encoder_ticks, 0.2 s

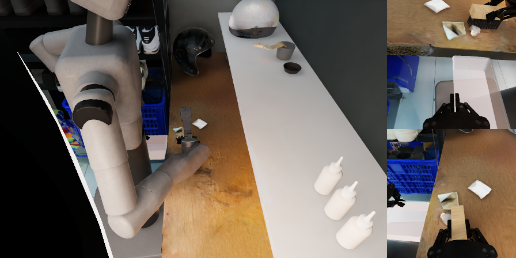R joints 8 29 -53 -102 2 19 39, 242 79 44, 3 82 -57, 100 -3 1, 28. L joints 77 13 7 -110 -9 -17 0, 61 185 -34, 72 -19 -66, -12 -98 15, 3. Camera 160 -720 873, 10 71 -69, 99 -14 0
2138,2381,1442,886,2072,2267,2493,28,2929,2193,2130,800,1940,1860,2048,3

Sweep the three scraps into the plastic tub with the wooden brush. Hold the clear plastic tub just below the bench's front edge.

2082,2411,1426,830,2055,2271,2458,0,2929,2193,2131,800,1940,1860,2048,0
